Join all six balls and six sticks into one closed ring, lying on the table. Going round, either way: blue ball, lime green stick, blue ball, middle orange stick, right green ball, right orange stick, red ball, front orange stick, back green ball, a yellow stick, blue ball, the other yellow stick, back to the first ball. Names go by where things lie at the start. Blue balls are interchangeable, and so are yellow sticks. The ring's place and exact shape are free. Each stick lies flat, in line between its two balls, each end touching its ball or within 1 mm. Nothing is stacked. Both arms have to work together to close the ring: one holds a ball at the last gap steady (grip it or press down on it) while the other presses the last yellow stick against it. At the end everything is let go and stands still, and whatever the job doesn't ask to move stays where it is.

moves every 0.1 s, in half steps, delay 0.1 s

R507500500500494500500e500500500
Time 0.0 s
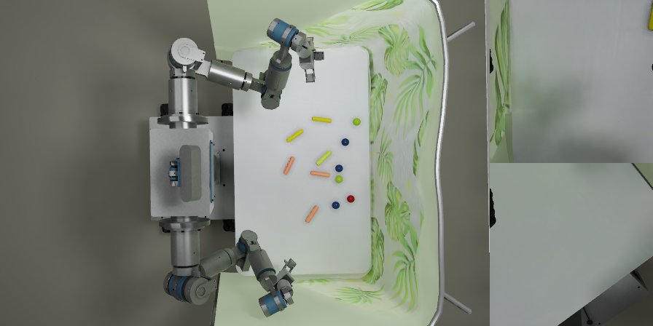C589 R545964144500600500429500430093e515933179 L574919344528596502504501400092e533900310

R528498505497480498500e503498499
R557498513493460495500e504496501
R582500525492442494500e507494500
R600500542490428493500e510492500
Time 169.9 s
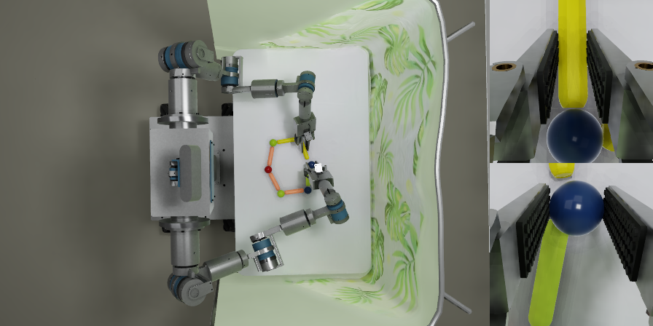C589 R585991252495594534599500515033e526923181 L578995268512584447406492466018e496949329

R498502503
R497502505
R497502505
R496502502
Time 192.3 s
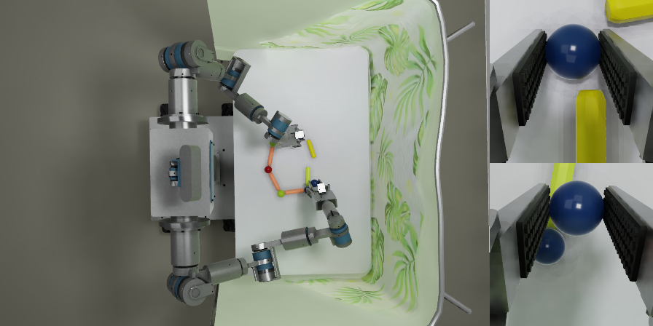C589 R586982232496594533599499515033e527926171 L575997283543590508517500402032e494951330

L501500496
L501500496
hold
hold
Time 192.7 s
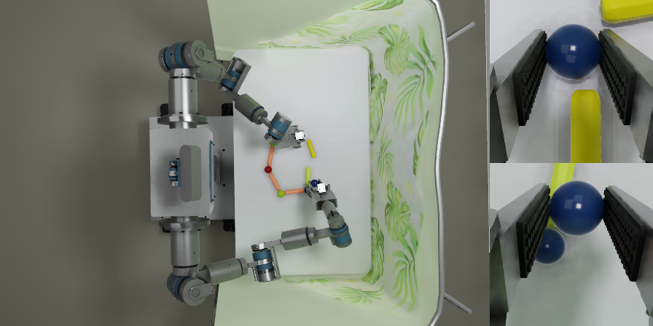C589 R586982232496594533599499515033e527926171 L575997282543590508517500402032e495951330

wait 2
L498500499
L498500496
hold
L499498497
L498498496
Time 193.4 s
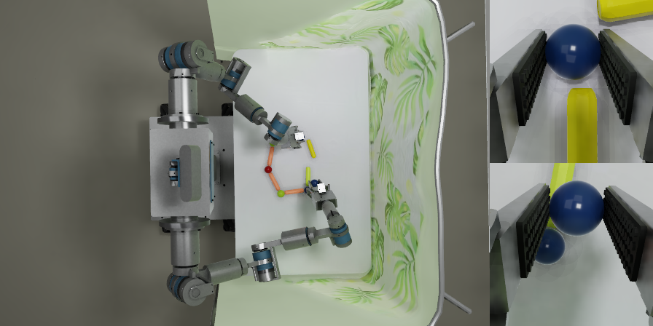C589 R586982232496594533599499515033e527926171 L575997282543590508517500401032e495951329

L496498495
L498498496
hold
hold
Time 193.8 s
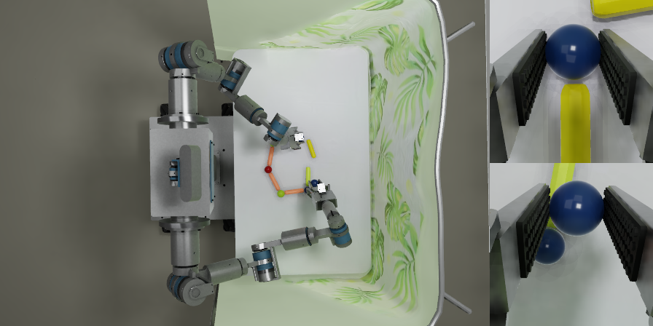C589 R586982232496594533599499515033e527926171 L575997281543590507517500401032e494951329

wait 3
L499502502
L498502503
hold
L499502502
L499502504
L498502503
hold
hold
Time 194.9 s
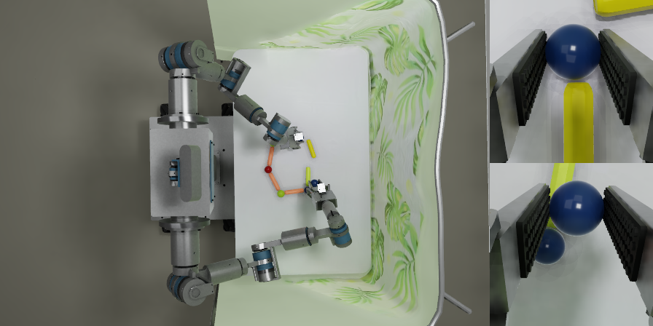C589 R586982232496594533599499515033e527926171 L574997281543590507517500401032e494951329

hold
hold
hold
L497502501
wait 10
L497500501
L498498499
hold
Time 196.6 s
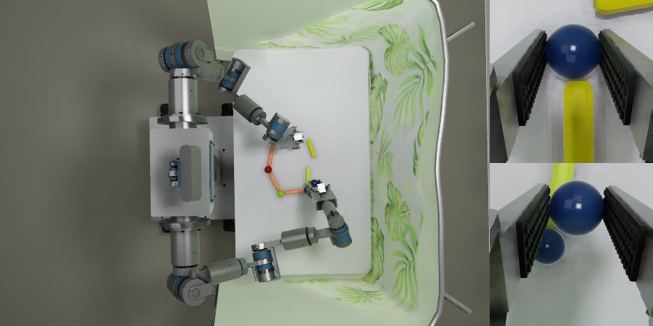C589 R586982232496594533599499515033e527926171 L574997281543590507517500401032e494951329

hold
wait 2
L499500502500500500521
L500500500500500500521
L500500500500500500516
